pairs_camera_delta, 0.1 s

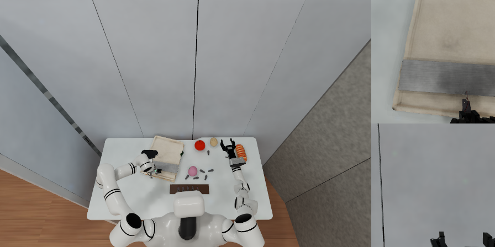R 282 120 1379, -20 -84 51, 98 -12 17, 62. L -195 327 1346, 5 35 93, 100 5 -8, 13. Camera 1403, -1 -55 -84

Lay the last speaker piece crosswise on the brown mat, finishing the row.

L: position x=+15 y=+12 z=-5 rotation rx=+0.5 ry=-0.7 rz=+0.1 grip=-13
